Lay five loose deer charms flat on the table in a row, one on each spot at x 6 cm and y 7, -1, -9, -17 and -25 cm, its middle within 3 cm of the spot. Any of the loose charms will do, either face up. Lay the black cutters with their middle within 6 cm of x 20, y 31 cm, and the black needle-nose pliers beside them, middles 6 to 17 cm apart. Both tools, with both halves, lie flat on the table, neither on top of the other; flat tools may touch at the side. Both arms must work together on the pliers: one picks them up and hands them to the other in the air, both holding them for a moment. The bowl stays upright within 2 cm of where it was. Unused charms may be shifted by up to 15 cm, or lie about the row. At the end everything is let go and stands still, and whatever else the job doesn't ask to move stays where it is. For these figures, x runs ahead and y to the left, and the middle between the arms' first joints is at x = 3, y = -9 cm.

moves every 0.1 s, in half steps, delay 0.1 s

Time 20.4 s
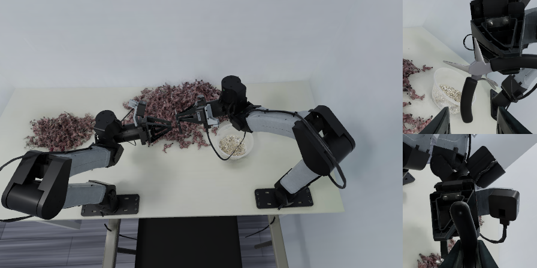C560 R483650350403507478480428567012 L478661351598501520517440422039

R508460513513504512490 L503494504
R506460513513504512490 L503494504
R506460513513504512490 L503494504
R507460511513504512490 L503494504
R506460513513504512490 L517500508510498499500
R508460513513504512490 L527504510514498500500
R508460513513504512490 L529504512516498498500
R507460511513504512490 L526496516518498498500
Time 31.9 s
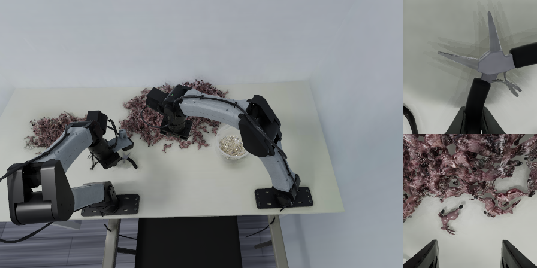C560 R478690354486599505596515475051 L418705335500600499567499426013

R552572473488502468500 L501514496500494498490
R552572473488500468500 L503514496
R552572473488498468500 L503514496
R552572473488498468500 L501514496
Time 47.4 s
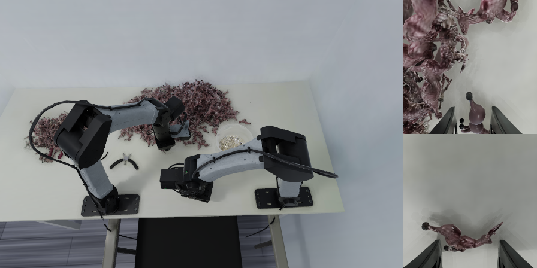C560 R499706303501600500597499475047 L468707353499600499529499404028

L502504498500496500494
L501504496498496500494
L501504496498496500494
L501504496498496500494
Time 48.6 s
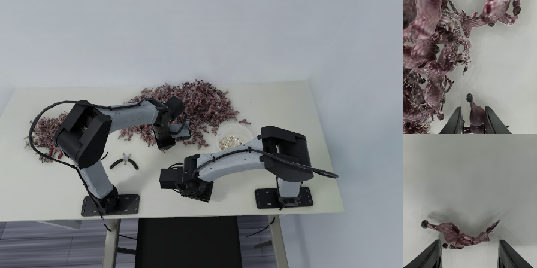C560 R498704303501600500597499476047 L468707354499600500530500404019

R528350534500436500500 L502504498
R565378561499428494500 L502504498
R604432600500426488500 L502504498
R617464620500422486500 L502504498
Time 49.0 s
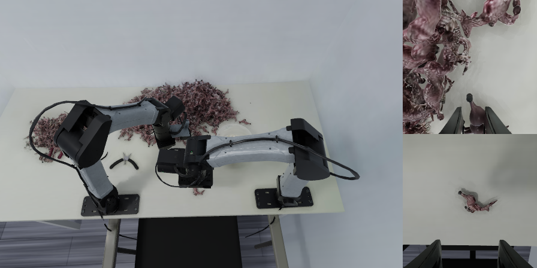C560 R499684310496600501600504501047 L468707354499600500530500404019

R619480624499418490500 L502504498
R617490622499412492500 L502504498
R609492621499408494500 L502504498
R605490623499406496500 L502504498
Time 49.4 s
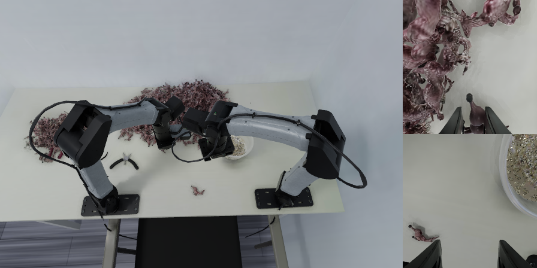C560 R517682333499600501596500529047 L468707354499600500530500404019

R603490622498404498500 L502476498
R601490622498404498500 L502450498
R595490625498404500500 L511426465500504500500
R588492632498404500500 L519404432500512498500
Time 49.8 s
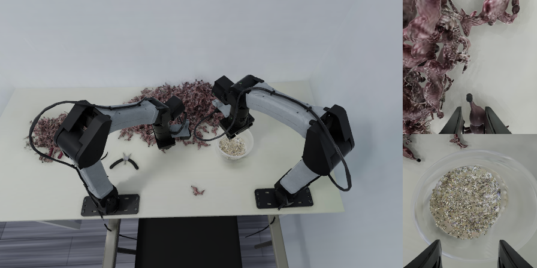C560 R535681354500600501580500560047 L468706353499600499529500404019

R586504630498404498500 L529414385500514498500
R583512624498406498500 L529436357500512500500
R559548586496408499500 L521468337496508503500
R535578557498412500500 L512486332493504507500
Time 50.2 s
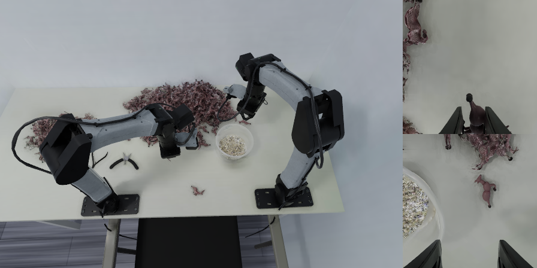C560 R549683375500600500553500585047 L477696337502600502516502401019

R511592528500430500500 L512500348495500505500
R500596518502450502500 L514508361498498502500
R493566519504470503500 L505528412498494502500
R493536523506482503500 L505540462500492498500
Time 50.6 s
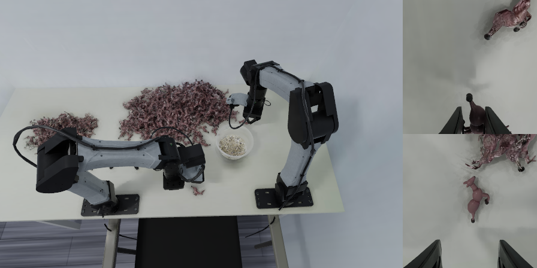C560 R553696377502600497526503597047 L480699311497600500505500400019

R493514523508488503500 L508540499501488494500
R496508516504492503500 L511540506501490494500
R497508508502494500500 L513524506501492492500
R499508506 L513508506501494492500
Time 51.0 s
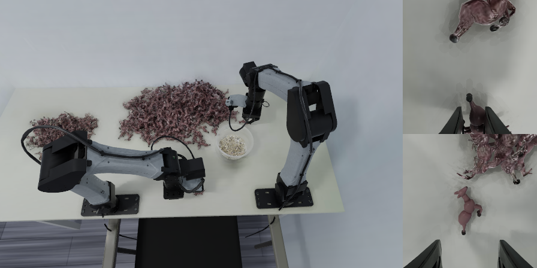C560 R553698380501600500522500598047 L479706307496600499506499400019

R499508504 L511498506501494494500
R499508504 L507496505501494496500
R500508502 L505496505500494498500
R500508502 L503496504
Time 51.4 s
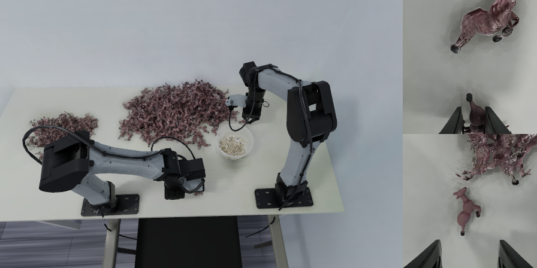C560 R553698380501600500522500598047 L480707308498600500507500400019

R498508502 L503496504
R497506504 L503496504
R497506504 L503494504
R499506504 L503496504
R499506504 L503496504
R499506504 L503494504
R497506504 L503496504
R497506504 L503496504
R497506504 L503496504
R499506504 L503496504
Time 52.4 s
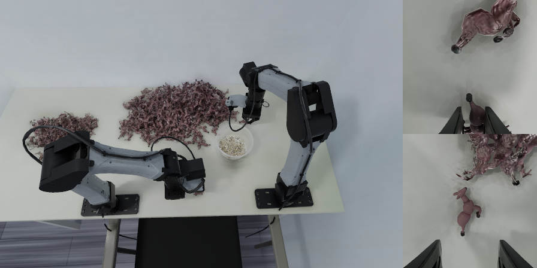C560 R553698380501600500521500598047 L480707308498600500507500400019

R499506504 L503496504
R500506502 L504496503
R500506502 L504496503
R500506502 L504496501
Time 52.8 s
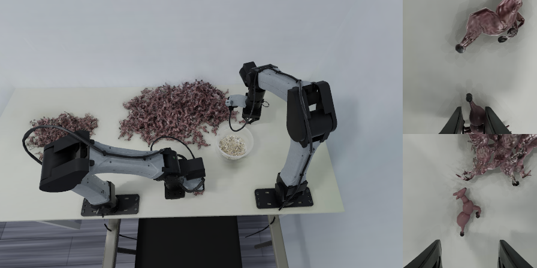C560 R553698380501600500521499598047 L480707308498600500509500400019

R500506502 L504496501
R500506502 L504496501
R500504502 L504496501
L504496501
L504496501
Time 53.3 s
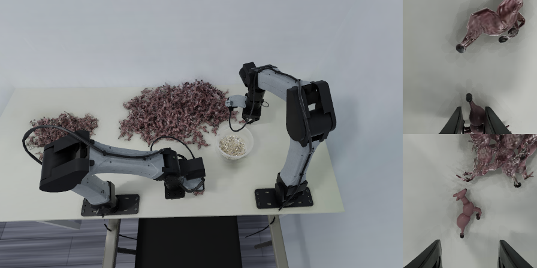C560 R553699380501600500520500598047 L480707308498600500509500400019

L504496501
L504496501
R496512503500502502495 L504496501500500498514
R491522505502504502495 L504496501500500498512
R489528505502506502500 L504496501500500498507
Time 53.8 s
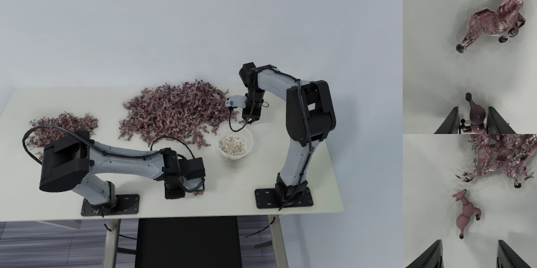C560 R552700380501600500520500598043 L480707308498600500509500400027

R490528503502506502500 L504496501
R494524501502508502500 L504496501
R494524499502506502500 L504496501
R494522497 L502496500
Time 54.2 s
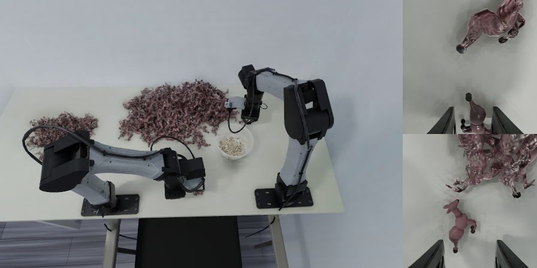C560 R552703381501600501521499598042 L480707308499600500509500400031

R495518495
R495518495
R495518495
R495516495
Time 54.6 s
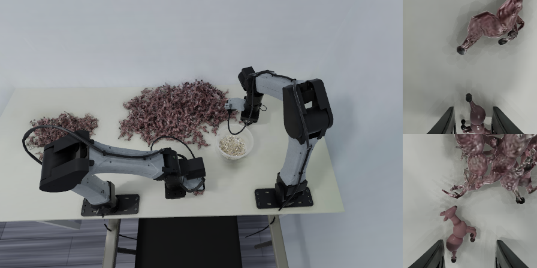C560 R552705382500600502521498598042 L480707308499600500509500400031

R495512495
R495506495
R495504493
R495506493
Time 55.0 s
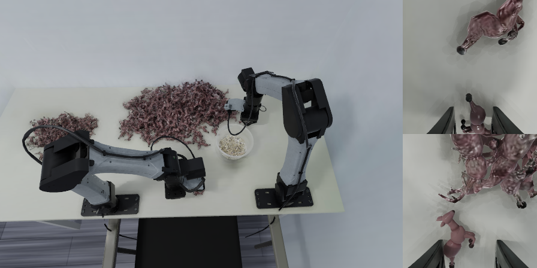C560 R552707382500600502521498598042 L480707308499600500509500400031

R495504493
R497506494
R497506492
R495506491
R495504491
R497504492
R495504491
R495504493
R497504492
R497504494
R495504493
R495504493
R497504492
R497504492
R495504493
R495504493
R495504491
R497504492
R497504494
R497504492
R498504488496504499495
R498504484494504499495
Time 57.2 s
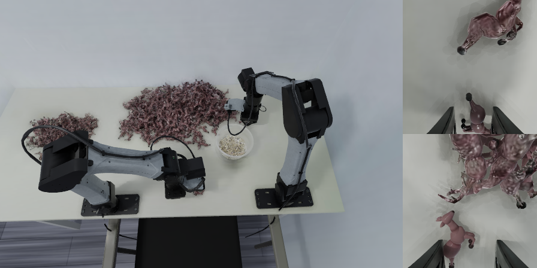C560 R552707382500600502521498598041 L480707308499600500509500400031

R498504484494504499494
R498504486494504499494
R498504484494504499494
R498504486494504499494
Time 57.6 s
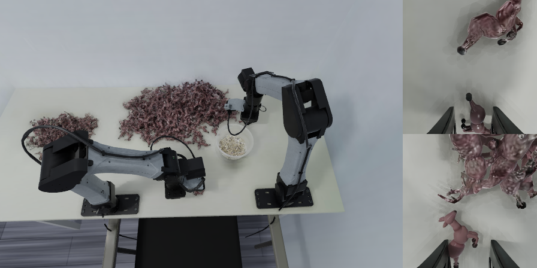C560 R552707382500600502521498598032 L480707308499600500509500400031

R498504486494504499494
R498504486494504499494
R498504486494504499494
R498504486494504499494
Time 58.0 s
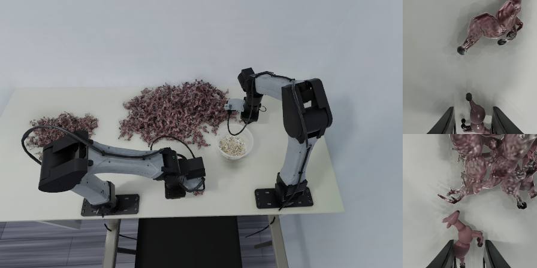C560 R552707382500600502522498598023 L480707308499600500509500400031

R498502486494502499494
R500502486494502499494
R500502486494500499495
R500502486494500499495
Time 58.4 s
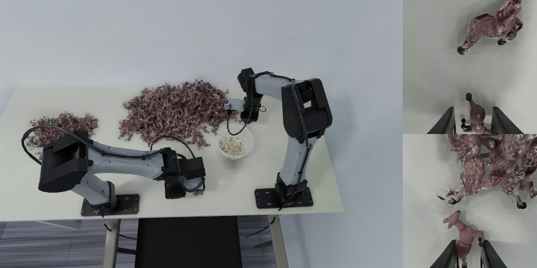C560 R552707382500600502523498597021 L480707308499600500509500400031

R500502486494500499507
R500502486
R500502486
R500502486
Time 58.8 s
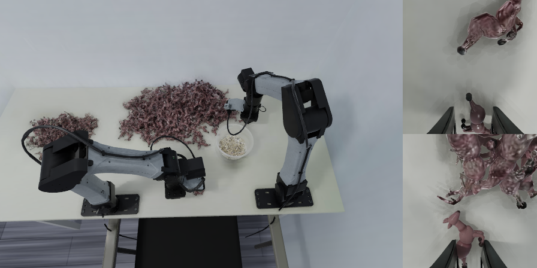C560 R552707382500600502523498597021 L480707308499600500509500400031

R500502486
R500502486
R500472488 L500474500500496500500
R502442488 L500446500500490500500
R508392489496494499500 L490430513500470500500
R512346498504492503500 L479428523500450500500
R536350454508490503500 L436450554499436506500
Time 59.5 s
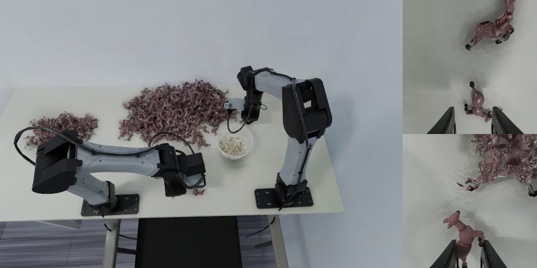C560 R552701379502600496523504597021 L481699310503600500516500401031

R559372403508488503500 L407468577497432508500
R562420349504486503500 L395482591497430508500
R551456329500486500500 L392494585495434509500
R510480332500486502500 L391504575492440511500
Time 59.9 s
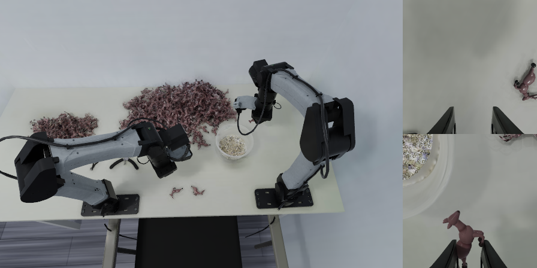C560 R559685364501600499519501598021 L470692325504600502553500415031

R478484342504486503500 L396506573493442509500
R447492350504488503500 L400504574493444507500
R437498353504496503500 L403502576495446505500
R430510358504504503500 L411500579496448503500
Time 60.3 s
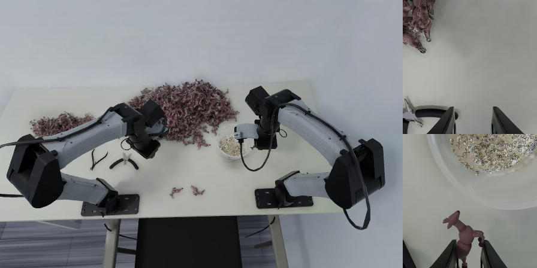C560 R554684337502600499505501600021 L452691340501600501582500443031

R427516361504510503500 L416498588496448503500
R440550387503516504500 L415498598496448503500
R451580413503520506500 L410500603496448501500
R463590457504524513500 L425510583496448501500
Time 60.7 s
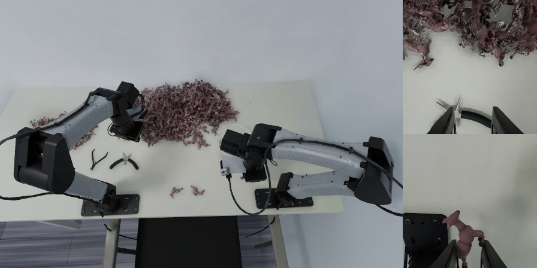C560 R545690313507600498494502600021 L436690355501600502597500474031

R459582487506520519500 L444522561494448501500
R453562504507516523500 L475550533494462501500
R453548508507510523500 L491570521498474502500
R454526510505506523500 L500558516502486500500
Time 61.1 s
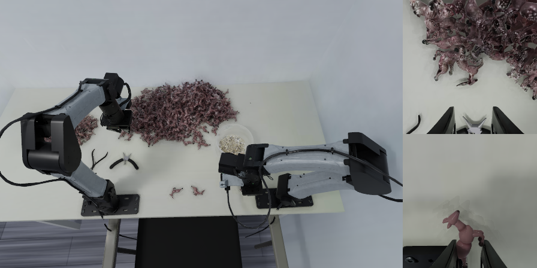C560 R545704308510599498501502600021 L427693363500600499600500498031

R460510511505504521500 L501544510502492500500
R464500509504502519500 L502528514
R471498508504502517500 L500524512
R475498507502502514500 L501524508
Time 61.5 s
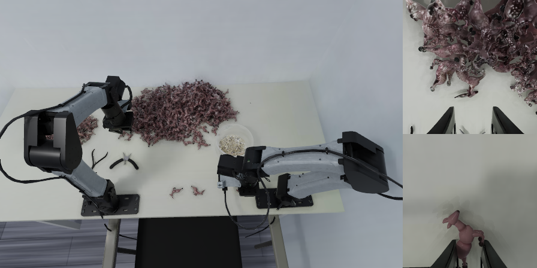C560 R543706309506600499502501600021 L427696364500600500600500502031

R477498507502502512500 L501524506
R477498507502502512500 L499524504
R479498505502502512500 L499524504
R477496507502502512500 L501524504
R479496507502502512500 L499524504
R479496505502500512500 L499524504
R479498505502500512500 L499524504
R479496507502502512500 L499524504
R477496507502502512500 L499524504
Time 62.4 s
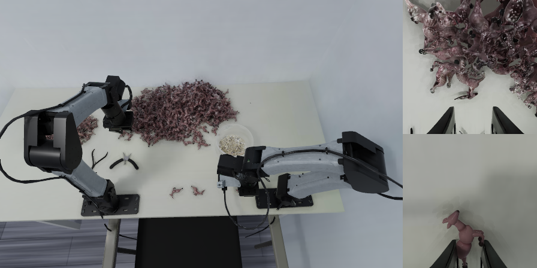C560 R543706309506600499503501600021 L427697364500600501600499502031

R477496507502500512500 L500520502
R479496507502502512500 L500512500
R479496507502500512500 L500504502
R477496507502500512500
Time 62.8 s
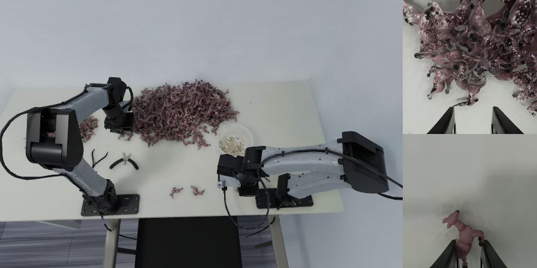C560 R543706309506600499503501600021 L427699365500600500600500502031

R477496505502500512500
R479496507502502512500
R479496507502502512500
R477496507502500512500
R477496505502500512500
R477496507502502512500
R479496507502502512500
R479496507502500512500
R479496507502500512514 L501514496
R477496505502500512512 L499524494500498502500
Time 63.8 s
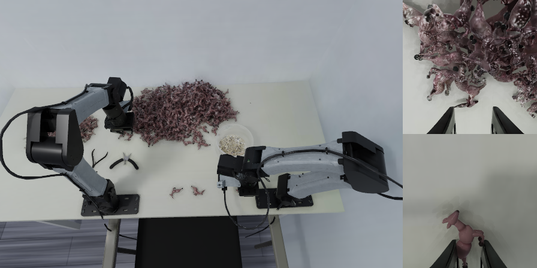C560 R543706309506600499503501600023 L427699365500600500600500503031

R479498505502500512506 L499530494
R479496507502502512500 L500524500
R479496507502502512500 L501518504
R479496505502500512500 L501516506
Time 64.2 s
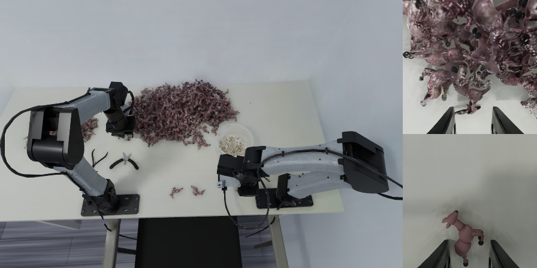C560 R543706309506600499503501600033 L427704363500600498600500504031

R479496505502500512500 L501516506
R479498507502500512500 L501514504
R477496507502502512500 L501512504
R479496507502500512500 L501512504
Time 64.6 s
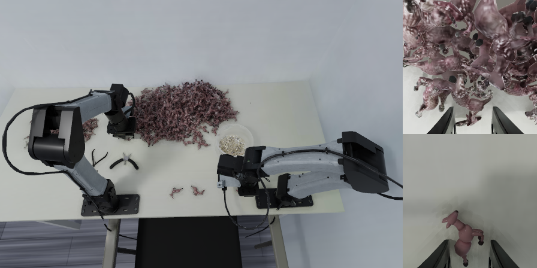C560 R543706309506600499503501600033 L427706363500600499600500504031

R479496505502500512500 L501508504
R479496507502500512500 L502504502
R479496507502502512500
R479496507502500512500
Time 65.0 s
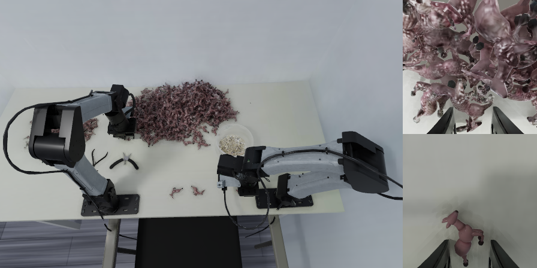C560 R543706309506600499503501600033 L427707363500600499600500504031

R477496505502500512500
R477496505502500512500
R479496507502502512500
R479496507502502512500
R477496507502500512500
R477496505502500512500
R479496507502500512500
R479496507502502512500
R479496507502502512500
R477496507502500512500
R479496505502500512500
R477496507502500512500
R477496507502502512500
R479496507502500512500
R477496507502500512500
R477496507502500512500
R479496507502500512500
R479496507502500512500
R479496507502500512500
R479496505502500512500
R479498505502500512500
R479496505502500512500
R481496506503500510500 L502502498500500500495
R483496506503500510500 L502502498500500500495
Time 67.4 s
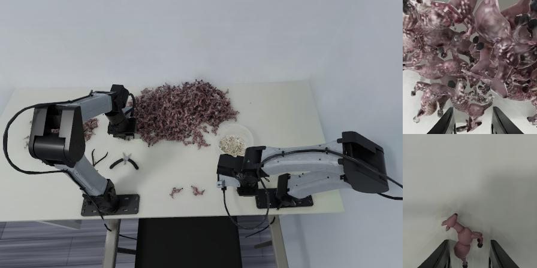C560 R542706309505600500503500600033 L427707363500600499600500504030

R483496506503502510500 L500502498500500500494
R483496504501500510500 L500502498500500500494
R483496504501500510500 L500502498500500500494
R483496504503500510500 L500502498500500500494
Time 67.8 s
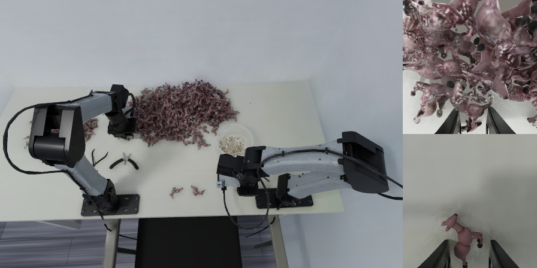C560 R542706309505600500503500600033 L427707364500600500600500504022

R483496504503500510500 L500502498500500500494
R483496506501500510500 L500502498500500500494
R483496506501502510500 L500502498500500500494
R483496504503500510500 L500502498500500500495
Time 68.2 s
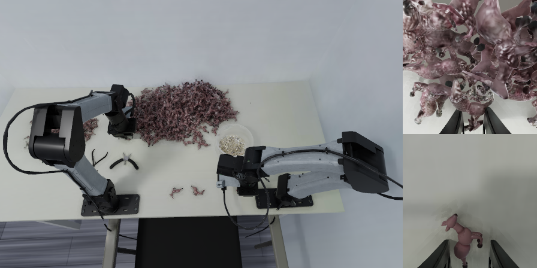C560 R542706309505600500503500600033 L427707364500600500600500505018

R483496504503500510500 L500502498500500500495
R483496504501500510500 L500502498500500500507
R483496504501500510500
R483496504501500510500 L501502496
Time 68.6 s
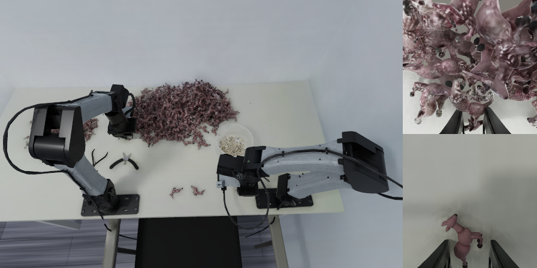C560 R542706309505600500503500600033 L427707364500600500600500505018

R483496504503500510500 L501502496
R483496504503500510500 L501502496
R483496504501500510500 L501502496
R483496504501500510500 L501502496
R483496504501500510500 L501502496
R483496504503500510500 L501502496
R483496504503500510500 L501502496
R483496504501500510500 L501502496
R483496504501500510500 L501502496
R485496504501500510500 L501502496
R483496504503500510500 L501502496
R483496504503500510500 L501502496
R483496504501500510500 L501502496
R483468504501502510500 L501502496
R481440504501502508500 L501502496
R451412520501508506500 L501502496
R423396536502516502500 L501502496
R397422559500518498500 L501502496
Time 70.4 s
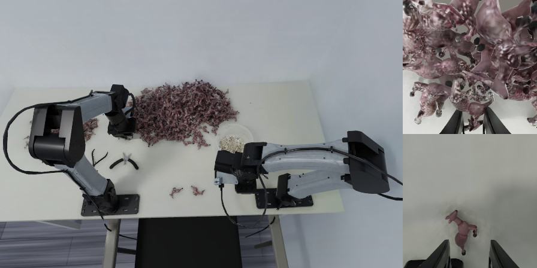C560 R537698310502600500504500600033 L427707364500600500600500505018

R387456574497520492500 L501502496
R395480595497520490500 L504476482498504500500
R397480610499518494500 L508448469498506500500
R416478632501516496500 L524426437500526500500
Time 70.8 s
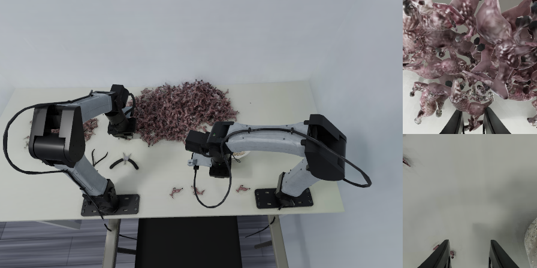C560 R518693323507600498515501599033 L427707363500600500600500505018

R439480643501514494500 L539408404500546500500
R467494643499512492500 L562428365496560501500
R486506635500510488500 L571456340492564503500
R507530586499504490500 L573482324487564504500
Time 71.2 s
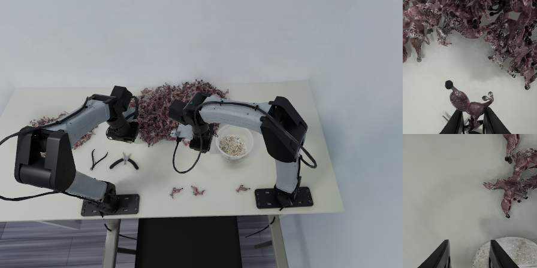C560 R505692346508600497527501596033 L435697352501600505599499485018

R521550543499500492500 L571486326489562505500
R520536515501496494500 L570486334493556505500
R506522513 L567486339495552505500
R496508518506496503500 L558500350495544505500
